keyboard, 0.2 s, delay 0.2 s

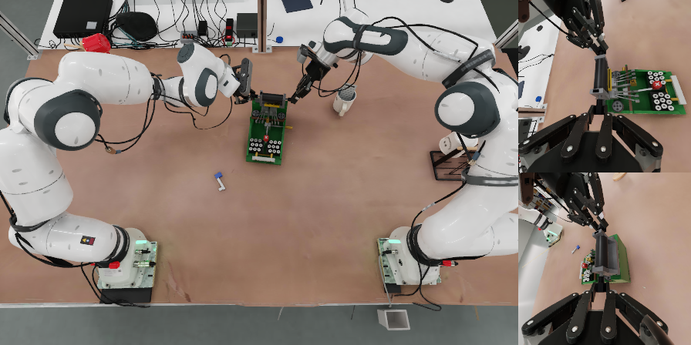R 133 889 647, -53 77 -36, 11 48 87, 24. L -40 889 666, 52 83 19, -11 28 -95, 24. Camera 1054, -1 94 35, 100 1 0

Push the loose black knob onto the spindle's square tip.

R> x24 L> d4 x24
